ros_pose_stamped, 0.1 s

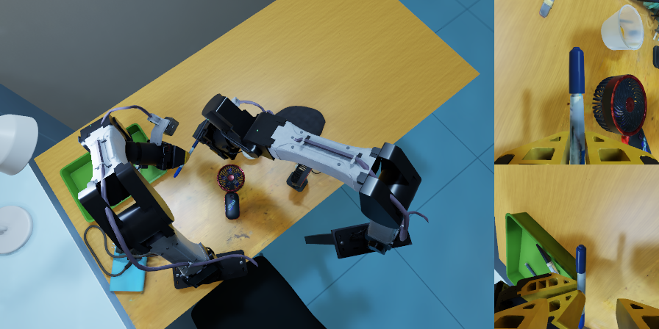R 322 172 136, 28 56 -78, -50 -60 -62, 40. L 309 242 92, 2 -74 -67, -49 -60 64, 7. Camera 48 107 868, 25 -4 -97, -18 -98 -1
right_pose: {position: {x: 0.3222, y: 0.1719, z: 0.1357}, orientation: {x: -0.894, y: 0.297, z: -0.046, w: 0.331}}
right_gripper: {position: 0.0396}
left_pose: {position: {x: 0.3094, y: 0.2423, z: 0.0921}, orientation: {x: 0.886, y: -0.225, z: 0.111, w: 0.389}}
left_gripper: {position: 0.0071}

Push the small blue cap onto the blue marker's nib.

right_pose: {position: {x: 0.3258, y: 0.1684, z: 0.1345}, orientation: {x: -0.893, y: 0.305, z: -0.056, w: 0.327}}
right_gripper: {position: 0.0403}
left_pose: {position: {x: 0.3092, y: 0.2425, z: 0.0919}, orientation: {x: 0.886, y: -0.225, z: 0.111, w: 0.389}}
left_gripper: {position: 0.0000}
